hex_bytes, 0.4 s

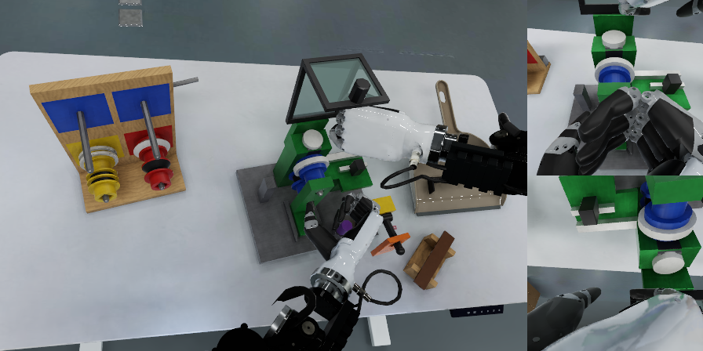R 256 544 351, -6 82 57, -99 3 -14, 33, tips -34 97 197, -38 154 216, -44 110 161, -64 116 153, -85 122 146. L 224 612 227, -21 61 76, 97 1 26, 59, tips 39 96 193, 41 186 204, 46 120 151, 68 124 144, 89 128 137. Camera 762, 16 90 40, 98 -18 0

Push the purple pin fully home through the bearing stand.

8CF8048477A595BB269998008008008008008008008008008008008008008008008008008008008008004FF800800800800800800800800800800800800800800800
